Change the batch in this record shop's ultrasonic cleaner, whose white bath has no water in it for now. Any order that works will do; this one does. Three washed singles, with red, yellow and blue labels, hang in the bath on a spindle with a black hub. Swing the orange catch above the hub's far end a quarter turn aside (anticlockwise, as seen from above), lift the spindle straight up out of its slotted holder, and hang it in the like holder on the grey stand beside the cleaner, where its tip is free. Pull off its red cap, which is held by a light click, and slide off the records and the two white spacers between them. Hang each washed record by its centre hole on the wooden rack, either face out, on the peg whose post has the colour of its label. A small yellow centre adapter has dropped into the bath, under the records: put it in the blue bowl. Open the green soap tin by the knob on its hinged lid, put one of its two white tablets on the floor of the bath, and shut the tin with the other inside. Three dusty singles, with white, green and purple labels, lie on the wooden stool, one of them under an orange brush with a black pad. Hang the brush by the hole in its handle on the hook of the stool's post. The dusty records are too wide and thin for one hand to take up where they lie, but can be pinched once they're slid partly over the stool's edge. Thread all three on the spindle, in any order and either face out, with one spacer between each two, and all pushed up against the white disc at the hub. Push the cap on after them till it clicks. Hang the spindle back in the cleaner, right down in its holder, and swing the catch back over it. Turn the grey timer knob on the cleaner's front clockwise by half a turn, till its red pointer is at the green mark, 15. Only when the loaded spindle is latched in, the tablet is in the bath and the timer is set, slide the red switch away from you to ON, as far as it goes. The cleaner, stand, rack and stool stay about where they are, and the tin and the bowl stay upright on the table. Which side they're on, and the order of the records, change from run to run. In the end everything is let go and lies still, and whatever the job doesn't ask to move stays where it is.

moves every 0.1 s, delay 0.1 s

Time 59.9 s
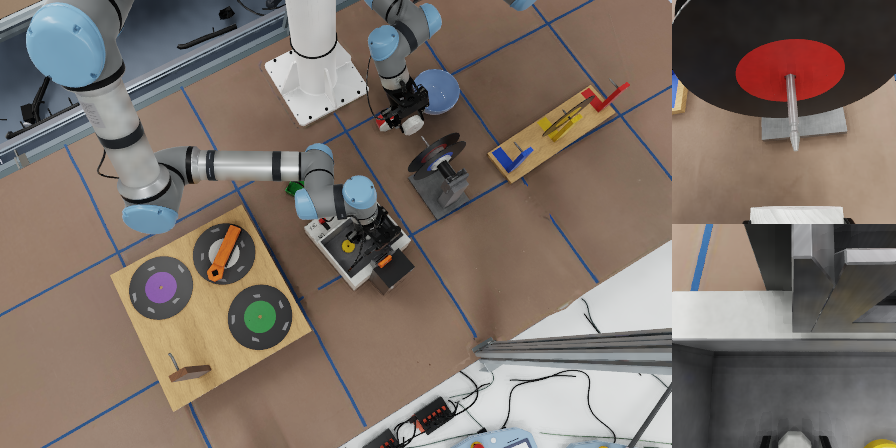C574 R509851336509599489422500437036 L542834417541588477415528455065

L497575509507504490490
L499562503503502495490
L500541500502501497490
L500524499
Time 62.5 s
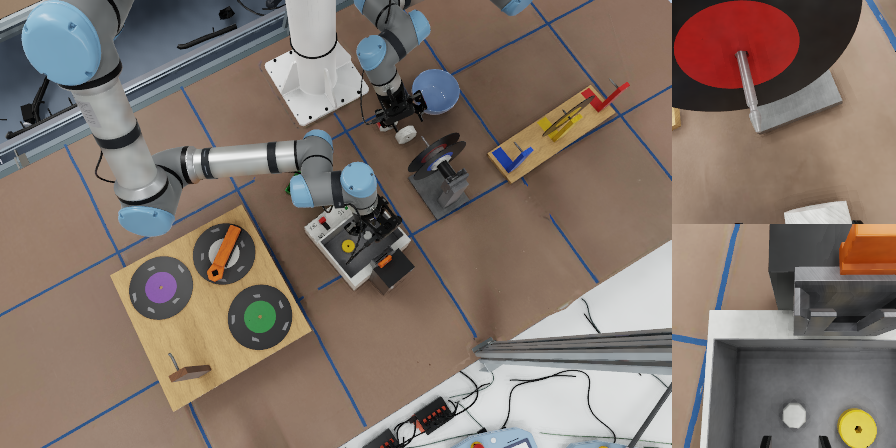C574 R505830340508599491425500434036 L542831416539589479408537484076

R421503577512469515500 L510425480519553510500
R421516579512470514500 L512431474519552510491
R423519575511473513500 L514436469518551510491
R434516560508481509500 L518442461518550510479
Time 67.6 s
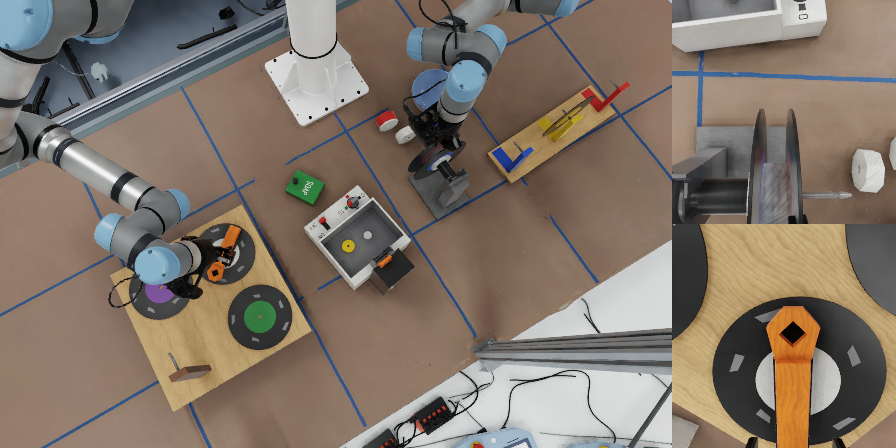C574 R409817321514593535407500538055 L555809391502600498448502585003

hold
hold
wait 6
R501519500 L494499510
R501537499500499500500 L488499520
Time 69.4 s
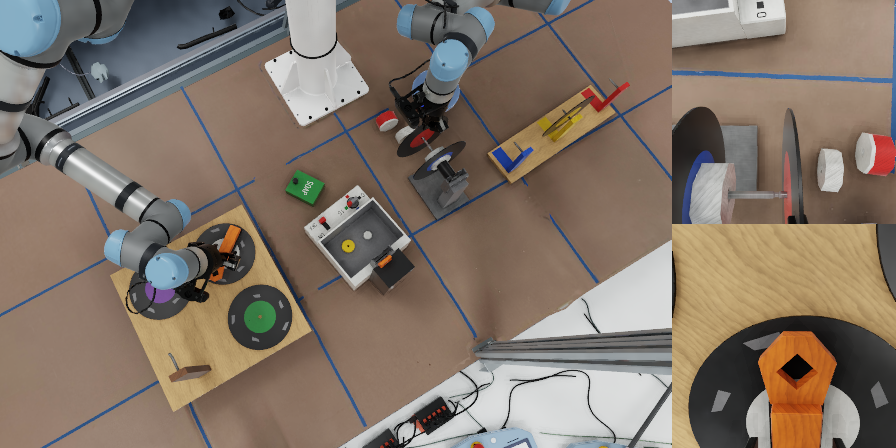C574 R409831321514593535407500537043 L547809406502600499448502585004

R499498500500500500460 L540472546502499498496
R499497500500500500464 L569464550503499497496
R499497500500500500464 L593473552504499496496
R499497500500500500464 L608484552504499496496
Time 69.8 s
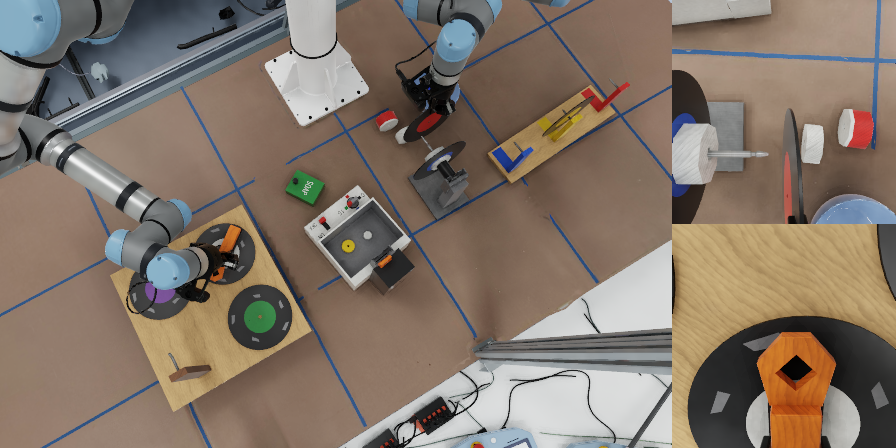C574 R409831321514593535407500537036 L557803417504600500447502585004

R500498499 L613493549504499496496
L615499546503499496496
L614501543503499496496
L614502541503499496496
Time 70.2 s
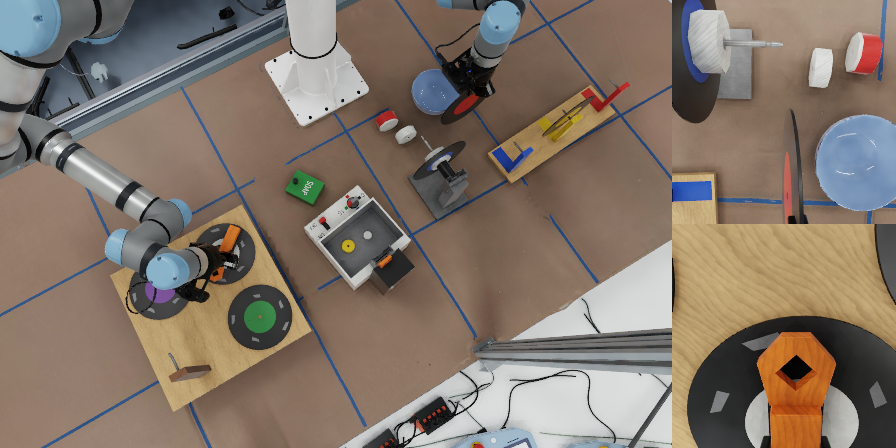C574 R409831320513593535407500537036 L585802428508600504446501584004

L613502540503499496496
L613502539503499496496
L613503540503499496496
L613503540503499496496
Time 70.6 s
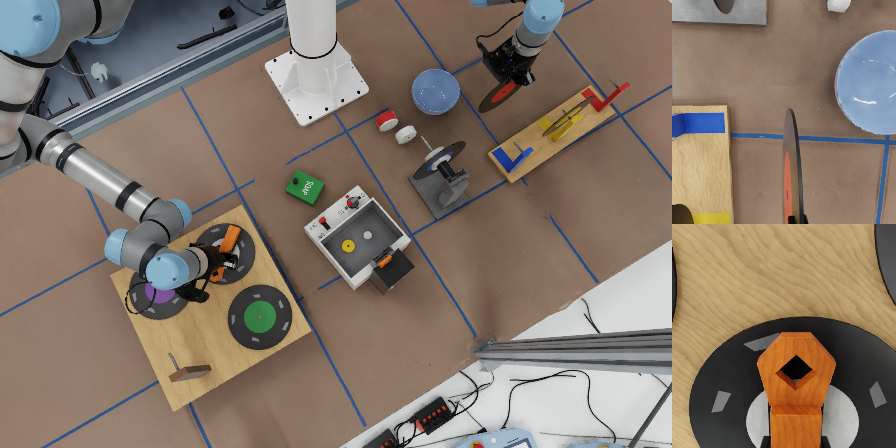C574 R409831320514593535407500537036 L612803438512599507446501584004

L613503540503499496496
L613503540503499496496
L613504540503499496496
L613504540503499496496
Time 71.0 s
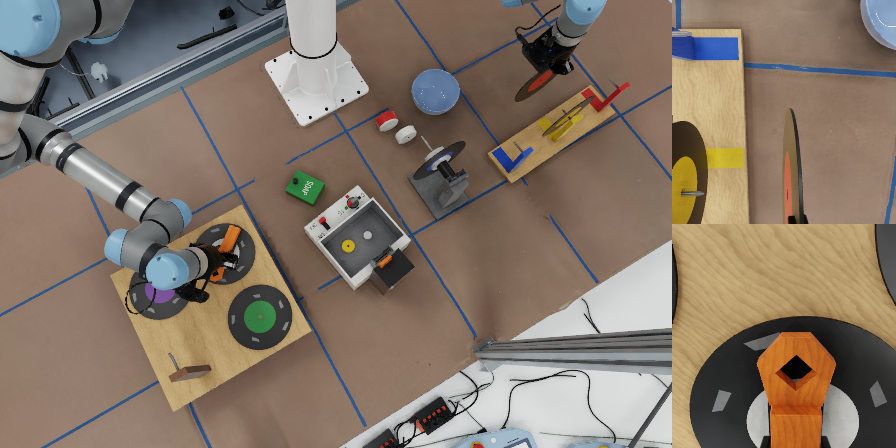C574 R409831320514593535407500537036 L640804447515598510445500584003

L613504539503499496496
L613505539503499496496
L608510531503499497496
L604515523502499497496
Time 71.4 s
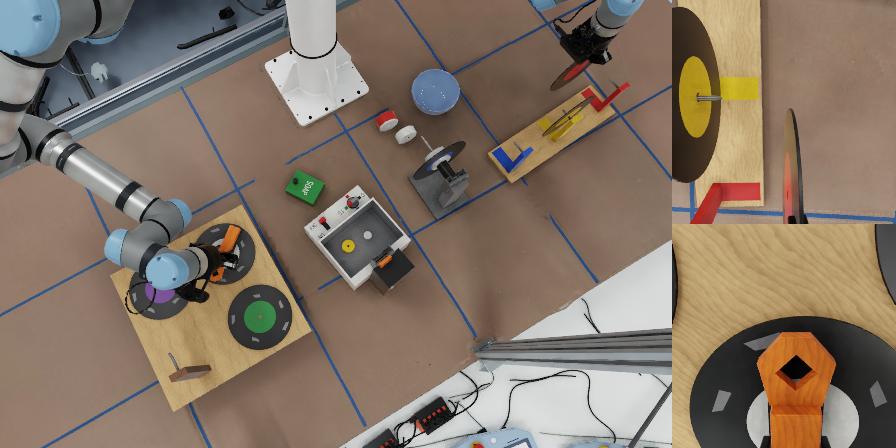C574 R409831320514593535407500537036 L667806456519597512445500583003

L581523506
L560529490
L535525484
L516518483
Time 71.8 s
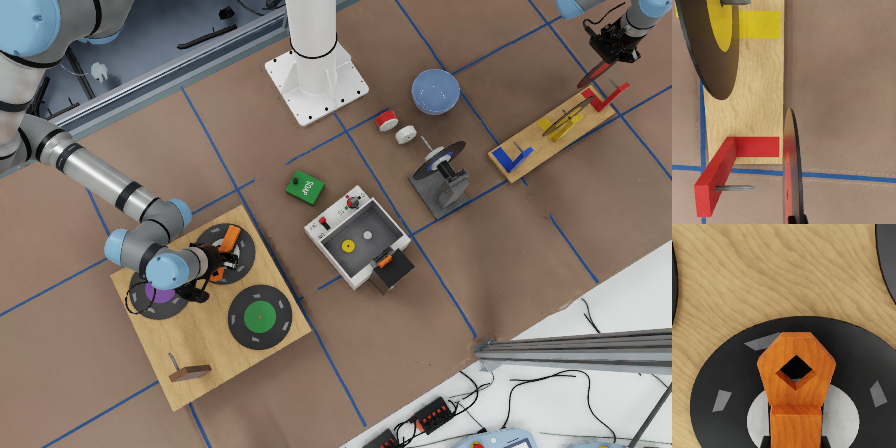C574 R409831320514593535407500537036 L686812458520597514444500583003

L506511487
L501505492
L499502495
L499500497
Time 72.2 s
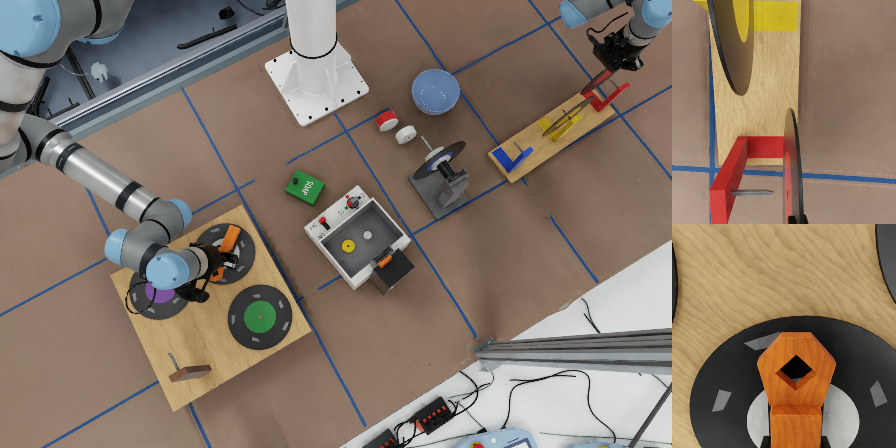C574 R409831320514593535407500537036 L687814455520597514444500583003

L499499497
L499499498
L500499498
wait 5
R497481494499500500490 L504500495501500501496
R494462488497499499490 L507500490
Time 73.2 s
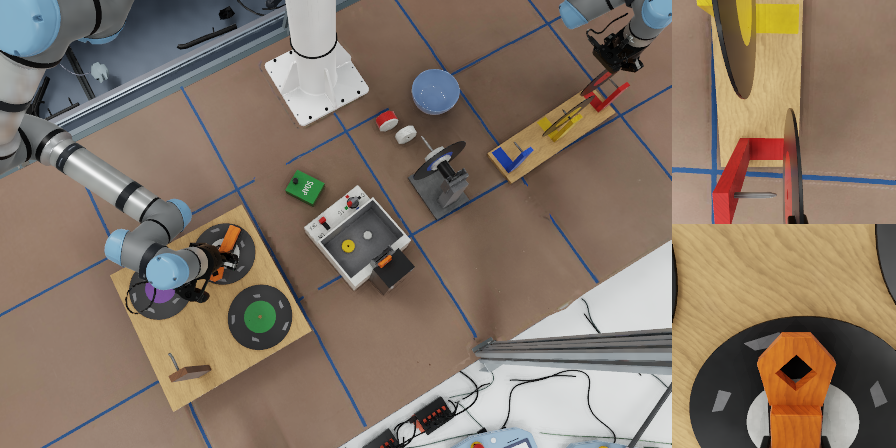C574 R409831320513593535407500537036 L687814455520597514444500583003

R485454468479491498490 L508500489
R477454451462483497490 L507500489
R472462440451478497490 L506500491
R470470434446475496490 L505500492
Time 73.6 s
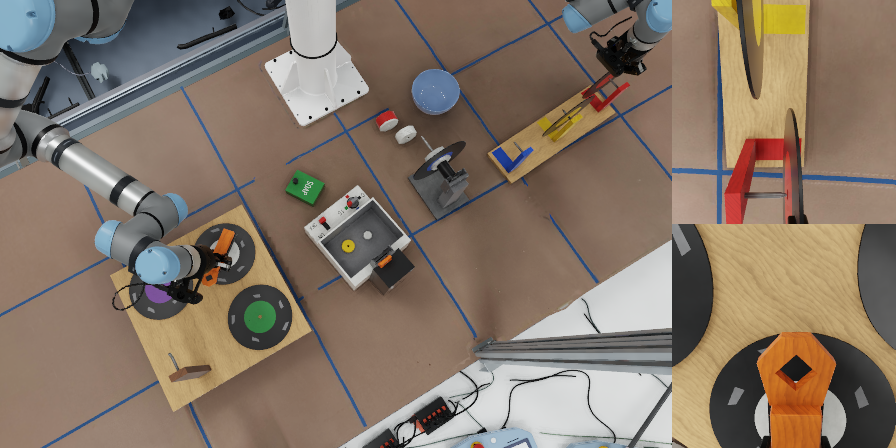C574 R405821312513598518404507528036 L689814452520597514444499583003

R472472434446475496490 L504500494
R474474436448476496490 L503501496
R476474438449477496490 L502501498
R476473440450477496490
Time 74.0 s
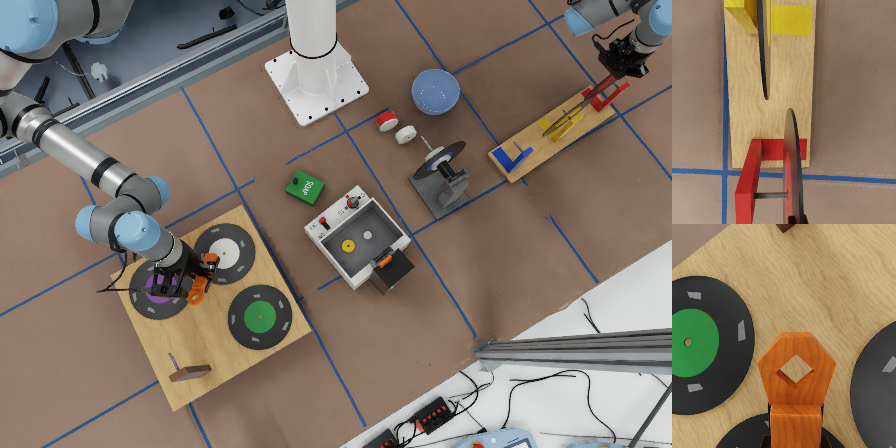C574 R398816296516596476401517501036 L690814450519597514444499583003

R476473441451477496490
R475473441451477496490
R474473441451478496490
R473472441451478496490
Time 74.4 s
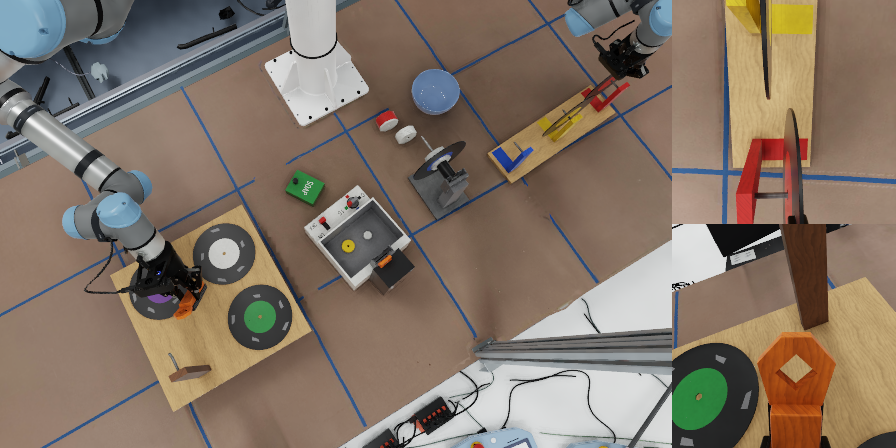C574 R392810281527578444404516475036 L690814450519597515444499583003

R475472439454480496490
R477472437457481497490
R488475440468486498490
R499478443478491499490
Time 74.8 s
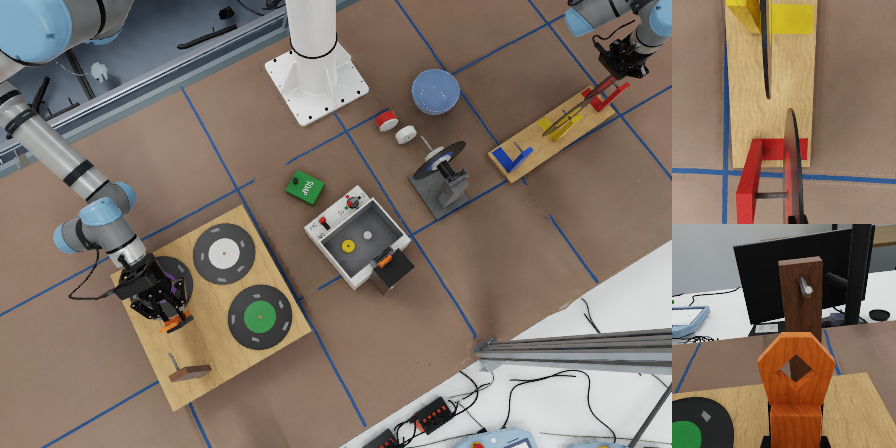C574 R387804266541552425411505455036 L690814450519597515444499583003

R505484459487495499490
R508490473493498499490
R507494486497499500490
R505497493
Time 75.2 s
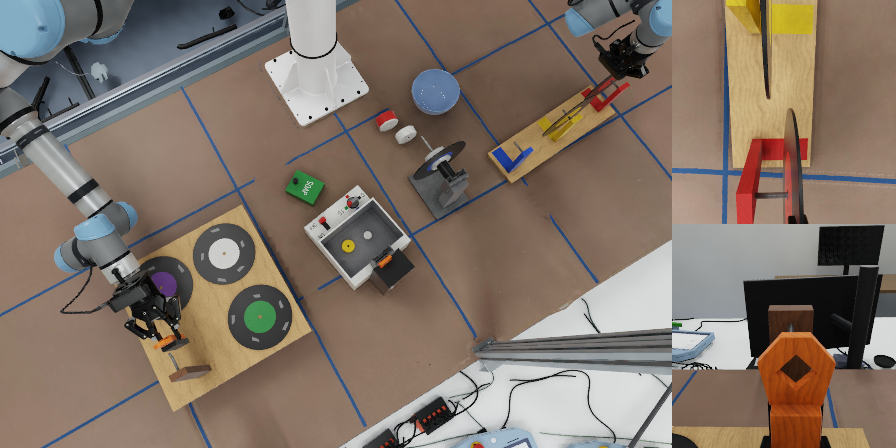C574 R388801257544544422413501451036 L690814450519597515444499583003

R503498497
R501499498
hold
hold
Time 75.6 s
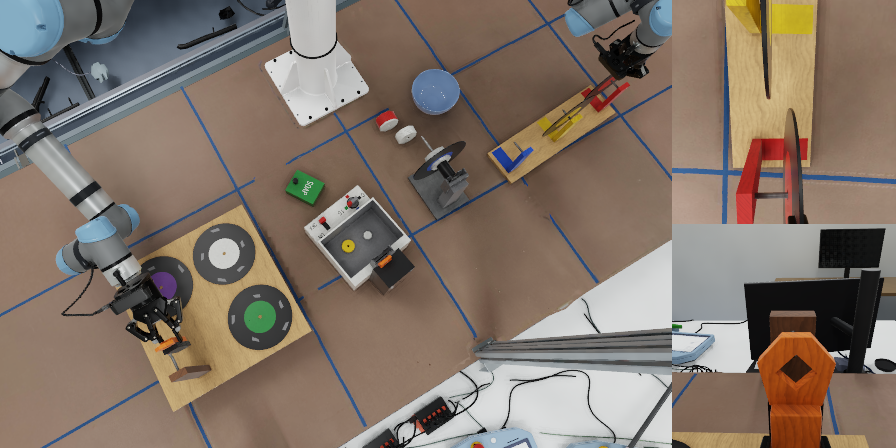C574 R389800256544544422413500451036 L690814450519597514444499583003

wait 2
R505501491 L507500490
R511503483501500499490 L514500480
R513505479 L514500479
R513506479 L513500482
R511507481 L508500488501500500514
R510507483 L505500494501500500514
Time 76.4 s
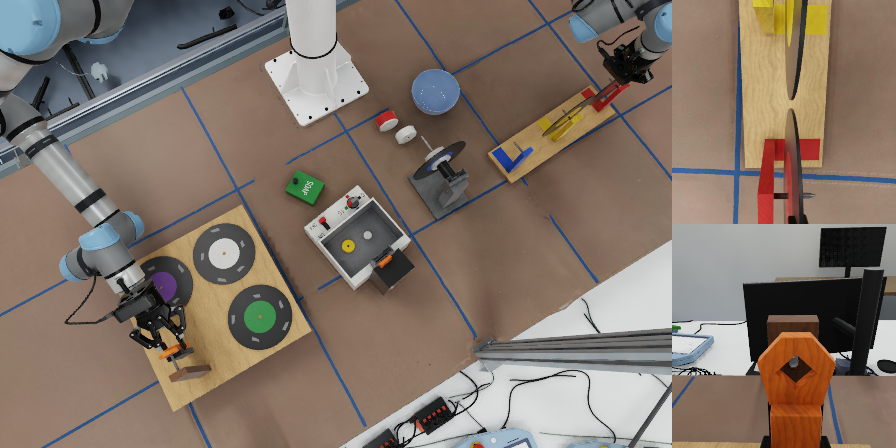C574 R392801251544544422413501451036 L693815446520597515444499583003

R509507485 L503500497501500500514
R508506486 L502500499501500500514
R506505490
R504505494
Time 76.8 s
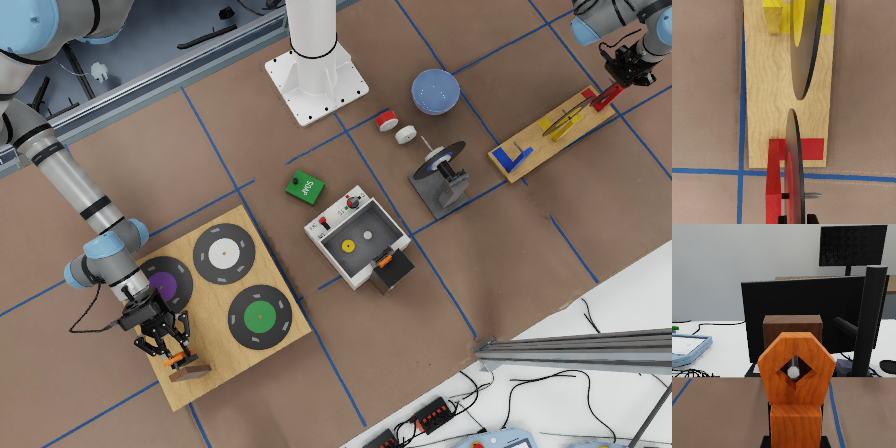C574 R394803247544544422413501451036 L694815445520597515444498583017

R502504497500500500519
R501502499500500500519
R500502500500500500519
R500502500500500500519
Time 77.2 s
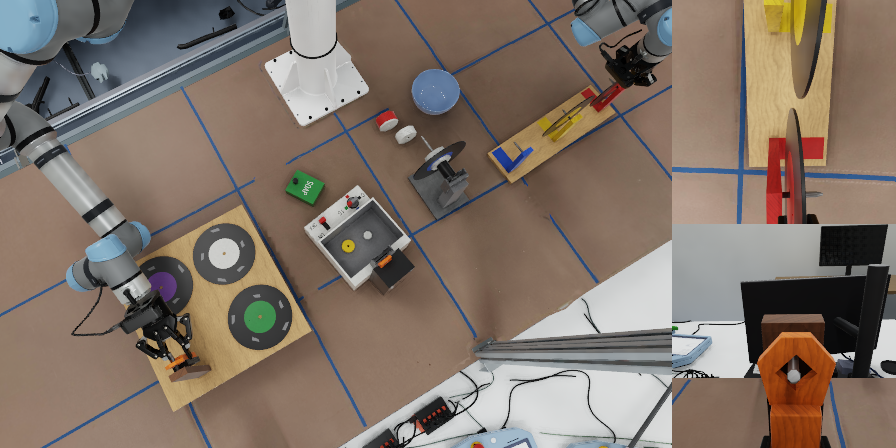C574 R394803247544544422413501451036 L694815445520597516444498583017

R500501500500500500518
hold
hold
hold
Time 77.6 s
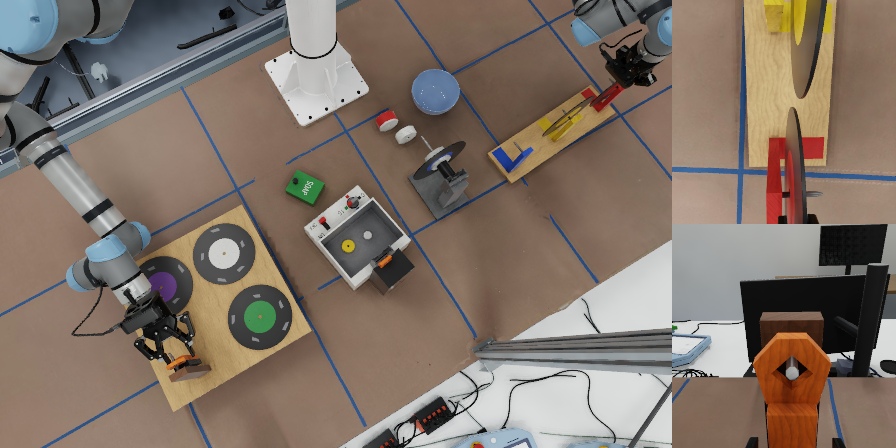C574 R394804246544544422413501451054 L694815445520597516444498583017

hold
hold
hold
hold
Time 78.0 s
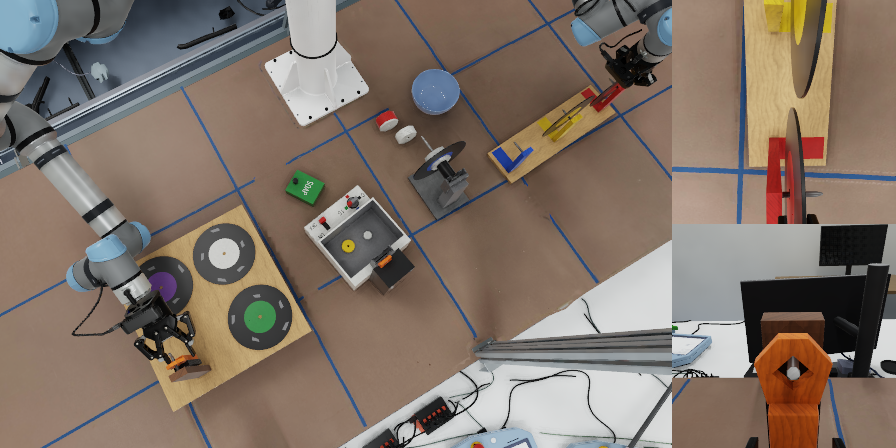C574 R394804247544544422413501451054 L694815445520597516444498583017

hold
hold
hold
hold
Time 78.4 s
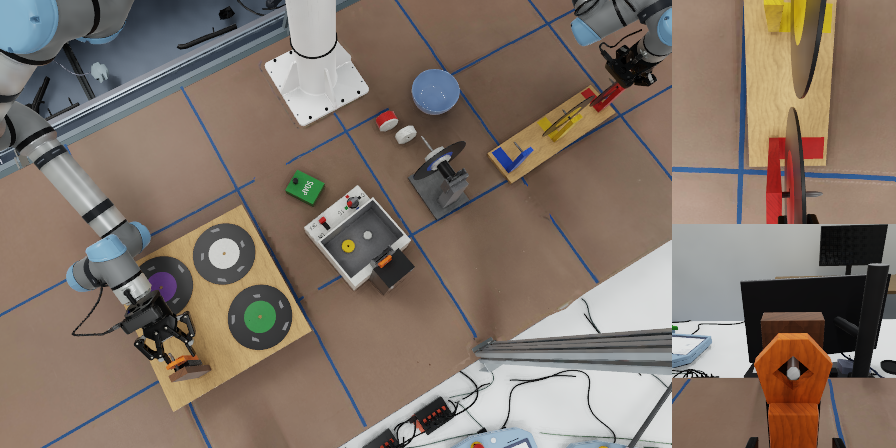C574 R394804247544544422413501451054 L694815445520597516444498583017

hold
hold
hold
hold
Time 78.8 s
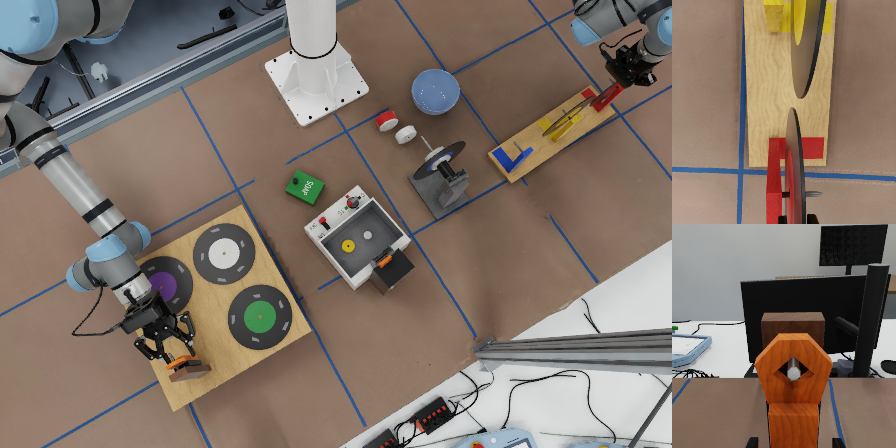C574 R394804247544544422413501451054 L694815445520597516444498583017

hold
hold
hold
hold
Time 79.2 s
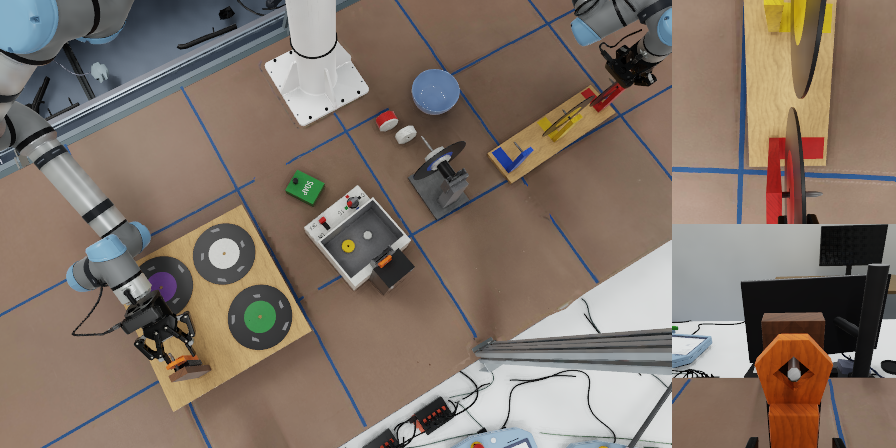C574 R394803247544544422413501451054 L694815445520597516444498583017

hold
hold
hold
hold
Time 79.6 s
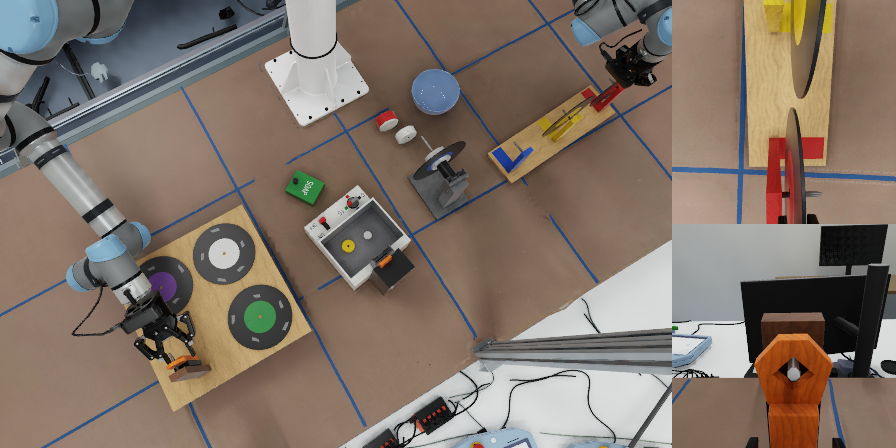C574 R394803247544544422413501451054 L694815445520597516444498583017

hold
hold
hold
hold
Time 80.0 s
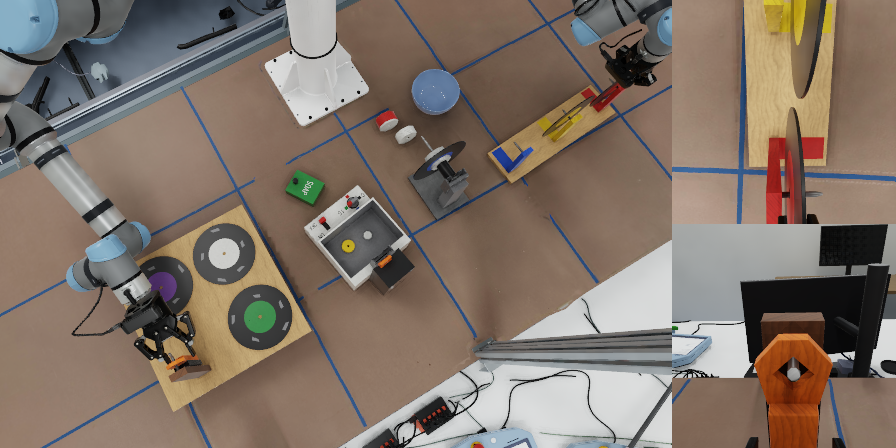C574 R394804247544544422413501451054 L694815445520597516444498583017

hold
hold
hold
hold
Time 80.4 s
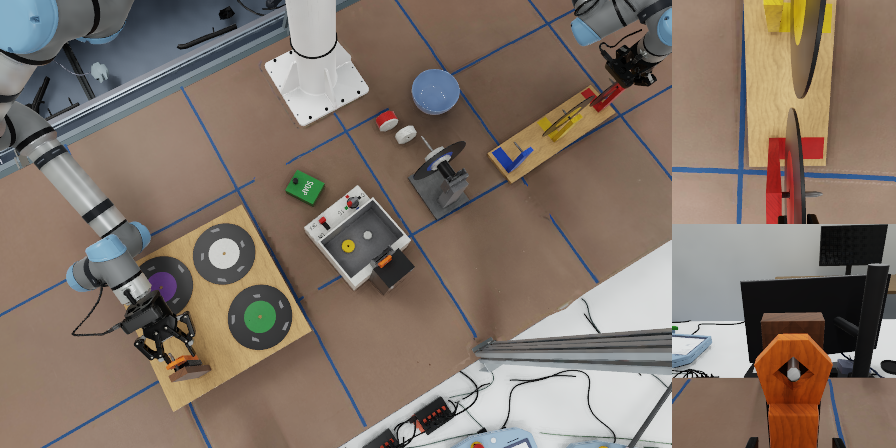C574 R394804247544544422413501451054 L694815445520597516444498583017

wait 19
R489492518 L491479495
R479483537 L481458490
R471483549508509498500 L456448481495491501500
R467485556516518495500 L434446473491483502500
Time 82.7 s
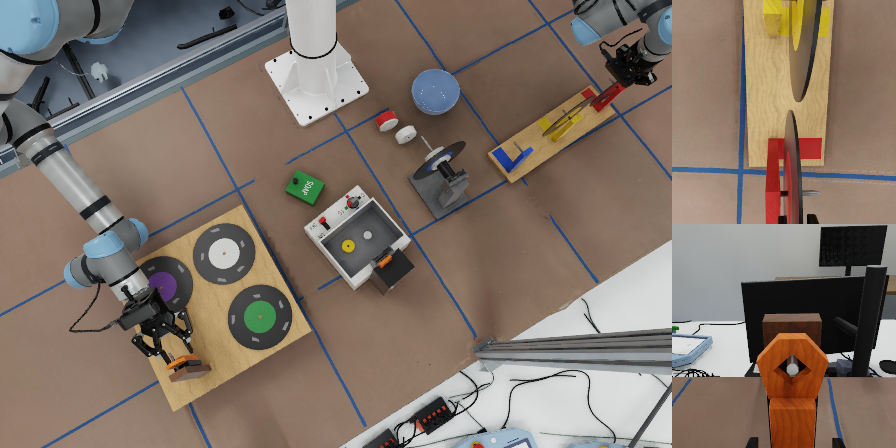C574 R391801251544544422413502451054 L691809443519597516444498583017

R473502544525529493490 L409465468486474503500
R481518530532537491490 L392485464484467503500
R486526521534540490484 L384497463483465503500
R489530517535541490484 L382502465483464504500
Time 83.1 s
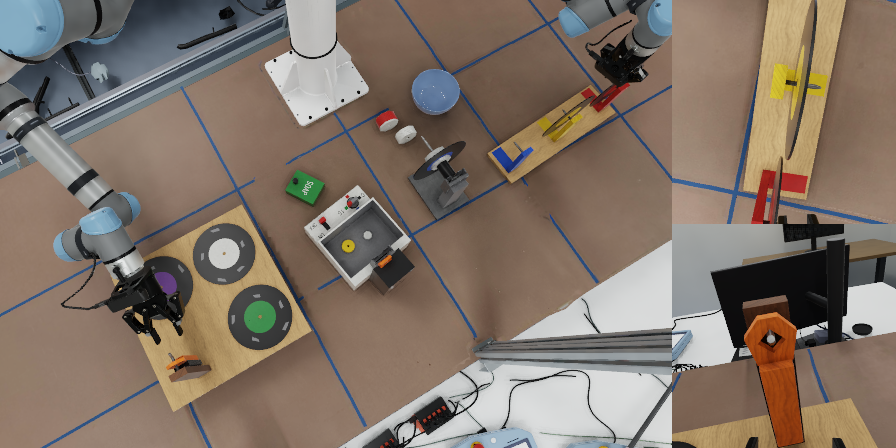C574 R386803261529559424404515475048 L670802435515599508427505568017

R489529516534541490484 L383502465483465504500
R490527516534540490488 L384502465483465504500
R490526516533540490485 L385503465483466504500
R490525516533540490487 L387505465483466503500
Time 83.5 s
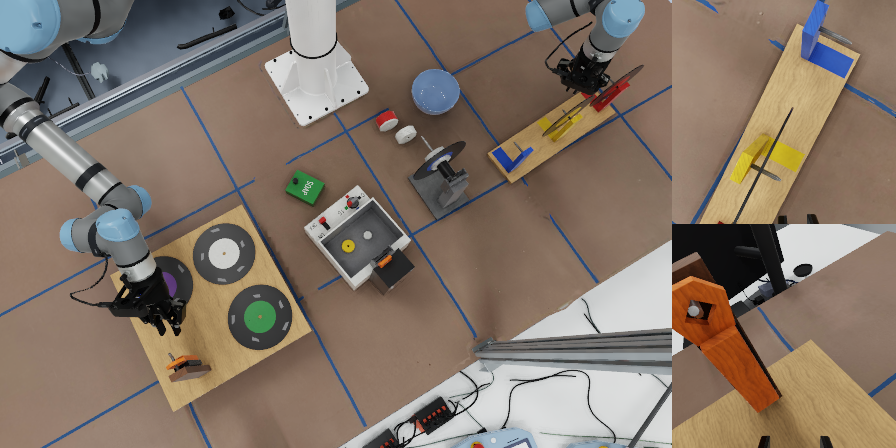C574 R383810264511577438404524514034 L642803426511599498410511543017

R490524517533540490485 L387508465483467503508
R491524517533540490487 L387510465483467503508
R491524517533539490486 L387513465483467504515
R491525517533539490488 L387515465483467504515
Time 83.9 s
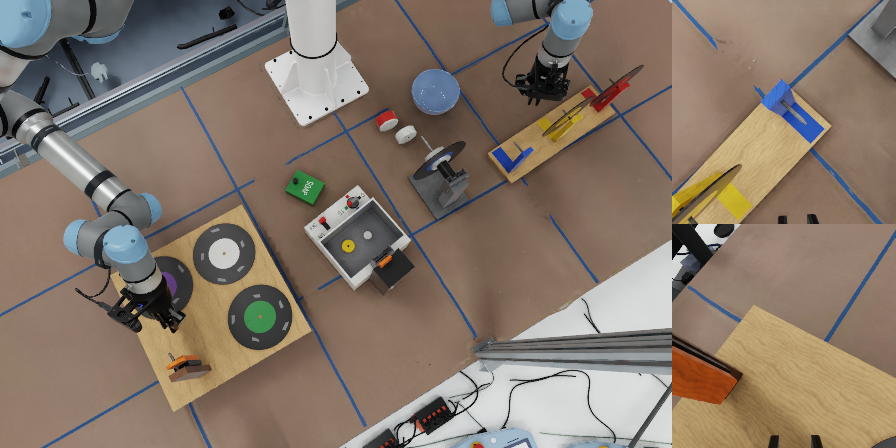C574 R380816268500591460417523551022 L615805418512599488402513514024

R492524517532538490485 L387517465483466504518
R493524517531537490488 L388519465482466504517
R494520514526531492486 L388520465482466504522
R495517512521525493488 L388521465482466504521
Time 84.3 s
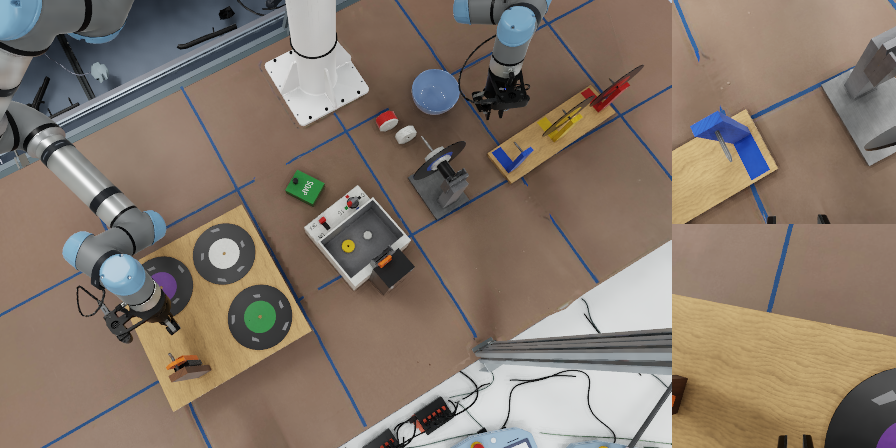C574 R378822272499599485438511578009 L589810409514596478402511485041

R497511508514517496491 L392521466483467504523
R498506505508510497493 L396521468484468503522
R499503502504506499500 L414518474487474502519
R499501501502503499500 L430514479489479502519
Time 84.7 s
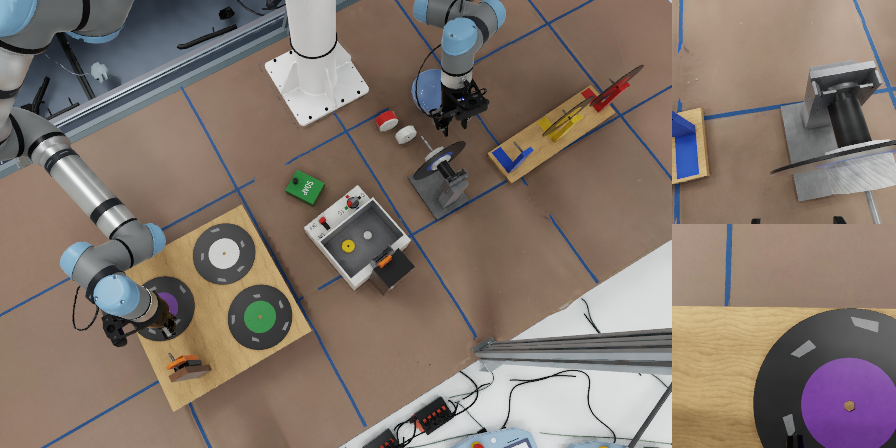C574 R378825274502600496450504586001 L563815401519593469409504458063

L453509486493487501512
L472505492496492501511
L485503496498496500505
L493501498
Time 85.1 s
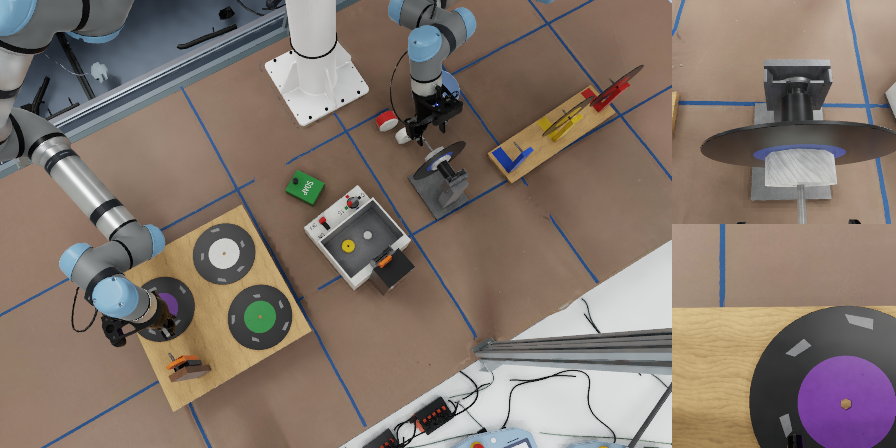C574 R377825274502600497451504587000 L552817397522591466414501448075

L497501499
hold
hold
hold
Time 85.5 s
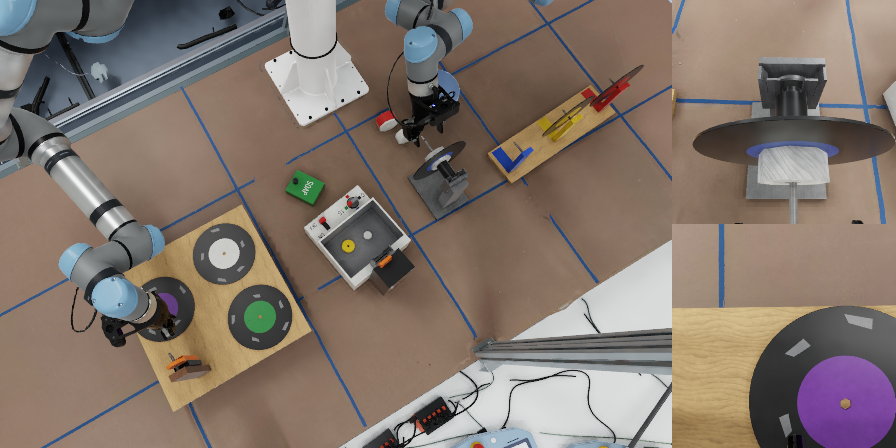C574 R377825274502600497451504587000 L551817397522591466415501447076

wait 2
R498509481500506500500 L509509486
R495518462500513500500 L517518473
R492525449500518500500 L521524466
R491529441500521500500 L521526465
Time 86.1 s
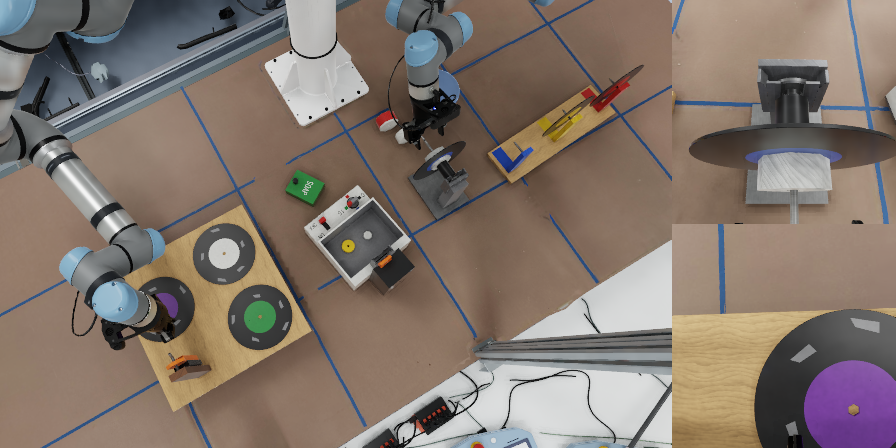C574 R377828269502600497456504590000 L553820394522591466415501447076

R492525452500517500500 L516521474
R494520464500512500500 L510515483
R497514480500507500500 L506509491
R499509491500504500500 L503504495
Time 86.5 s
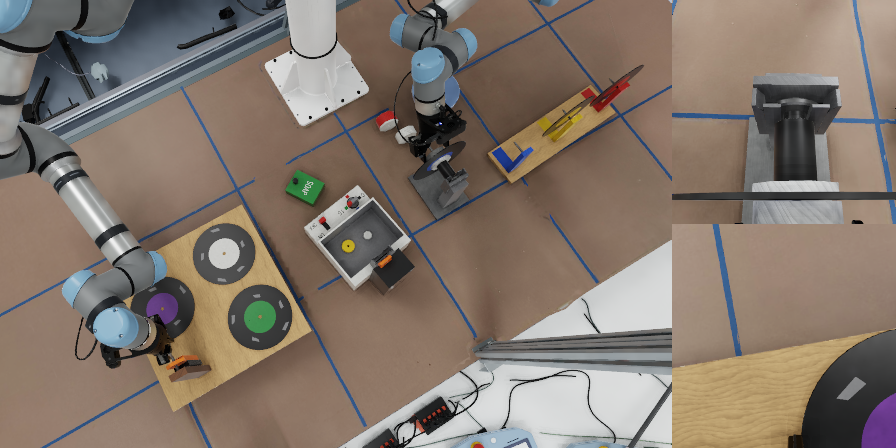C574 R375834258501600497469503595000 L557825388522591466415501447076

R500505497 L501502498500501501460
R500503500 L500500499500501501460
R499502506 L500499499500501501460
R497501512
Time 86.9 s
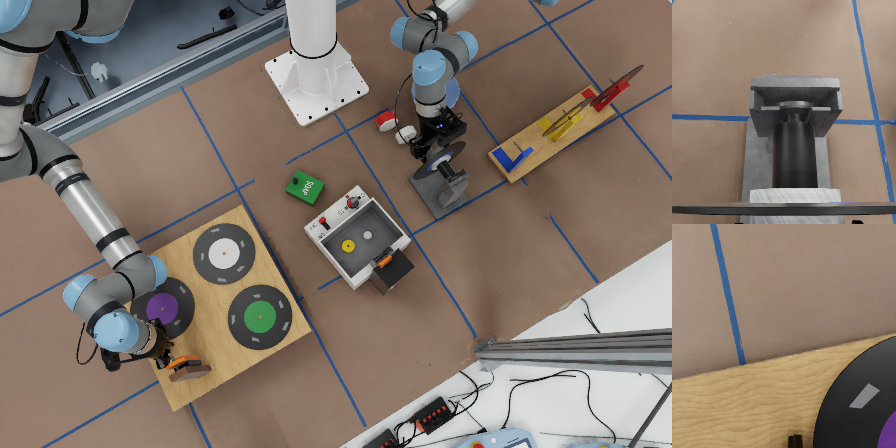C574 R375835257501600497470504595000 L557826387522591466415501448063

R495501517 L501499500500500500460
R494500521 L501499500500500500460
R493500524 L501499500500500500460
R492500526
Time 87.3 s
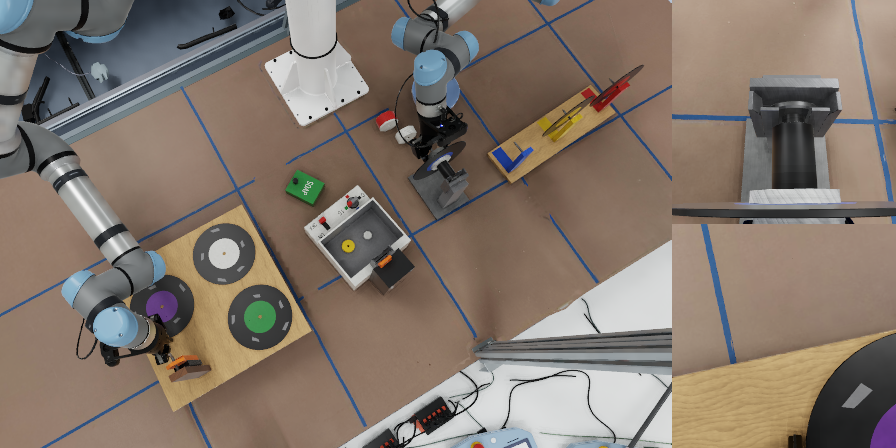C574 R373835261501600497471504596000 L557826387521592466414500448063

R492501529
R491501530
R491501531
R491500531
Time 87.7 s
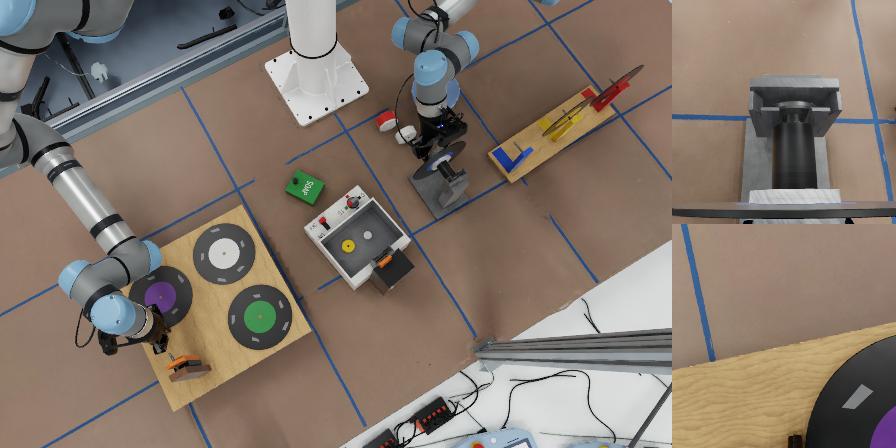C574 R371835268501600497471504596000 L557826387521592466414500448063

R491500531
R491500531
R491500531
R491500531
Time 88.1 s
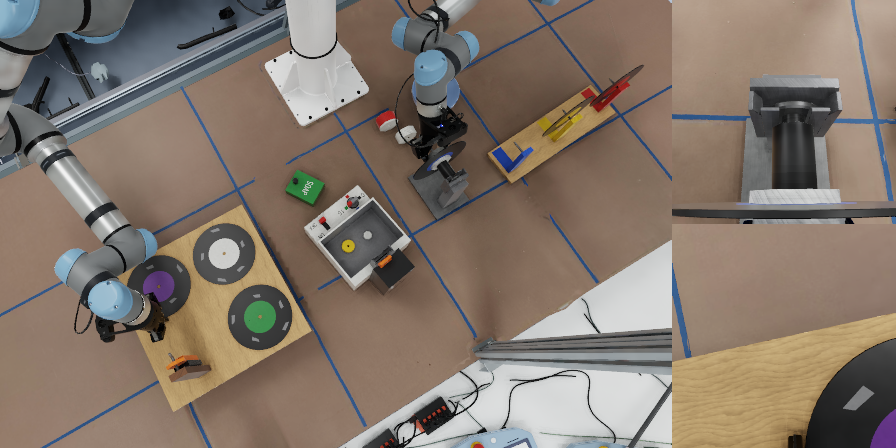C574 R369835275501600497471504596000 L557826387521592466414500448063

R491500531
R491500531
R491500530
R491500530
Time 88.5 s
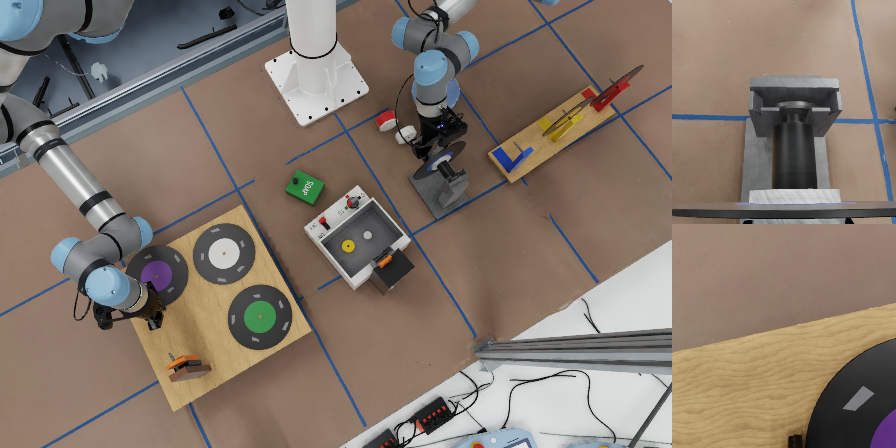C574 R367835283501600497471504596000 L557826387521592466414500448063

R493500524
R495500518
R497500511
R498501506
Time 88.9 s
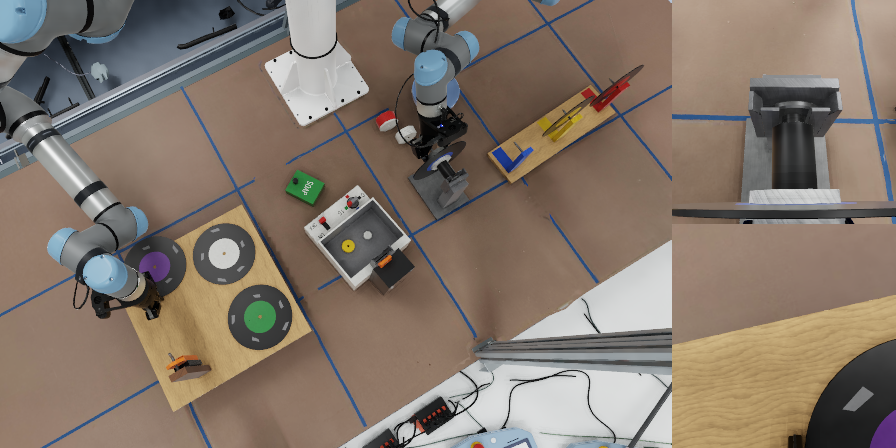C574 R365835288501600497471504596000 L557826387521592466414500448063

R499501503
R500501502
hold
hold
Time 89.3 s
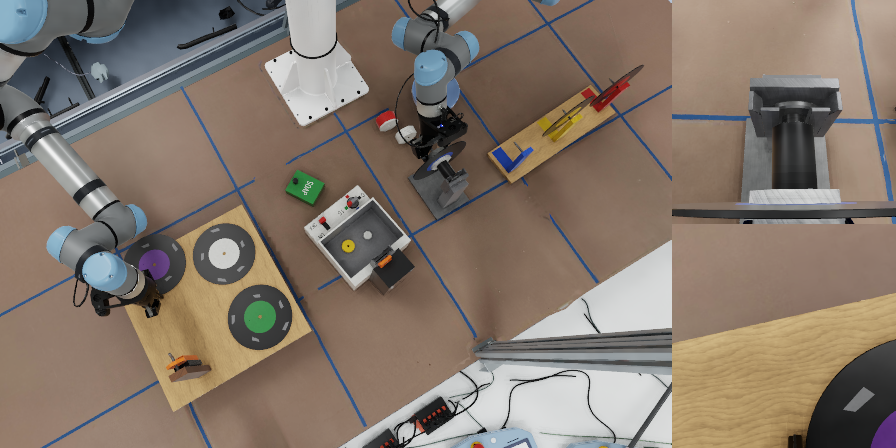C574 R365835289501600497471504595000 L557826387521592466414500448063

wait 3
R500490500 L495499510
R499480500 L489498519500498500490
R499480499 L483499527
R499483500 L479500533
R499489500 L478500534
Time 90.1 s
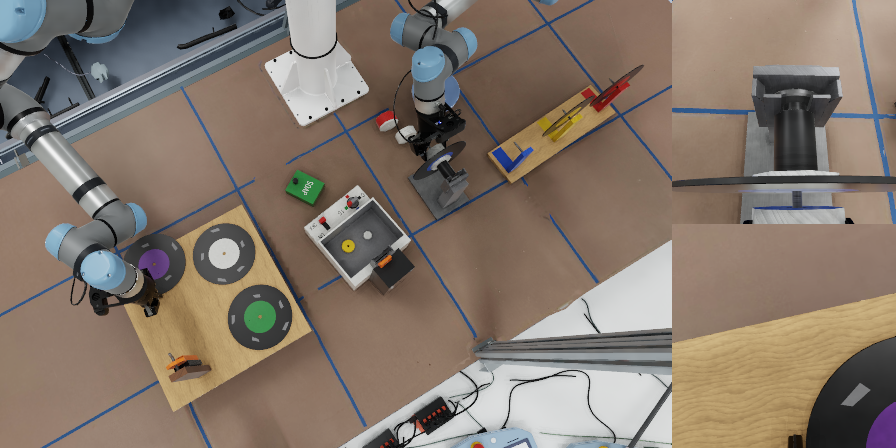C574 R365831289501600497470504595000 L555825392521592466415500447063

R499494500 L478500534
R499497500 L479500534
L479500533
L480500533
